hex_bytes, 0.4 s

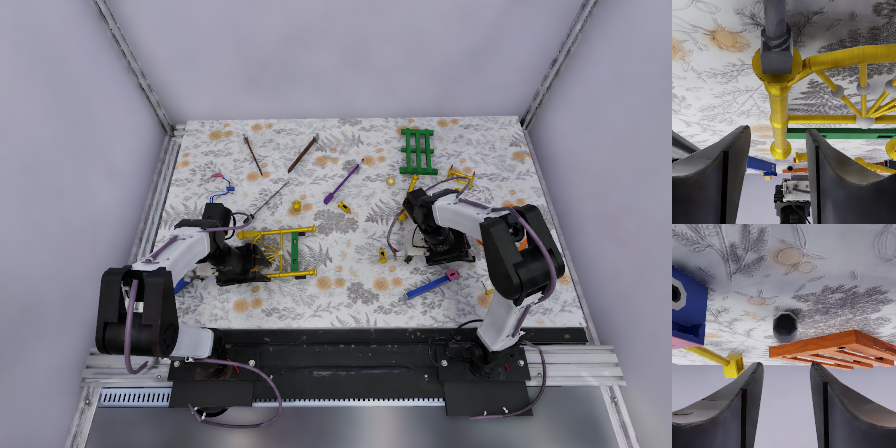R 314 906 444, 45 89 2, -2 -1 100, 31. L -196 903 394, 33 94 4, -5 -2 100, 36. Camera 949, -2 86 51, 100 2 0

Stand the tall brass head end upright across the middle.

800800800800800800A1C8027DF89282981080E94D
